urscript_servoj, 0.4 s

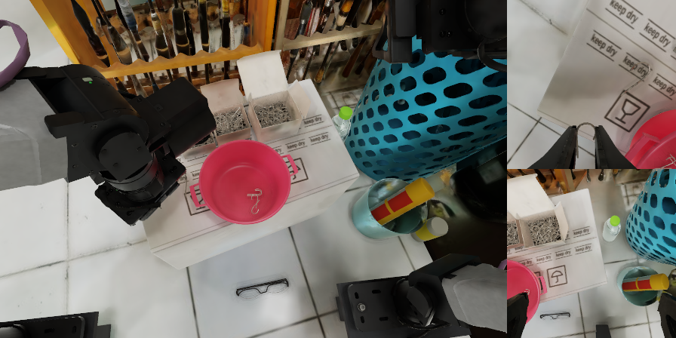R joints 16 74 90 -78 9 14, 278 -258 310, 49 -2 -87, -1 -100 1, 90. L joints -53 95 66 -61 -10 -99, 197 98 102, 14 10 -99, 72 -70 4, 13. Camera 25 -19 539, 42 -10 -90, -11 -99 6
servoj([0.2755, 1.2994, 1.5771, -1.3575, 0.1494, 0.2416]) # right
rq_move(0) # right
servoj([-0.9197, 1.6501, 1.1576, -1.0651, -0.1737, -1.7231]) # left
rq_move(219) # left

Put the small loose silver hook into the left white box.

servoj([-0.9285, 1.7481, 1.3228, -1.0488, -0.4273, -1.4369]) # left
rq_move(228) # left
